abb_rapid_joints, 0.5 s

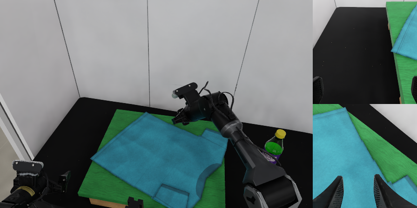R joints 32 92 -95 0 57 -9, 370 -68 279, 53 36 -77, 64 -76 9, 35. L joints 1 -1 -29 2 62 -1, 107 316 204, 86 7 -51, 6 -100 -2, 101. Camera -265 -93 877, 74 15 -66, 19 -98 0
T_ROB_R: MoveAbsJ [31.9,92.5,-95.3,0.1,57.4,-9.5], vmax, fine, tool0;
T_ROB_R: g_MoveTo 35.1;
T_ROB_L: MoveAbsJ [1.4,-0.6,-29.1,2.2,62.4,-0.7], vmax, fine, tool0;
T_ROB_L: g_MoveTo 100.6;

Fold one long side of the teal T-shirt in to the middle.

T_ROB_R: MoveAbsJ [23.0,116.9,-113.4,8.3,71.1,-43.0], vmax, fine, tool0;
T_ROB_R: g_MoveTo 36.3;
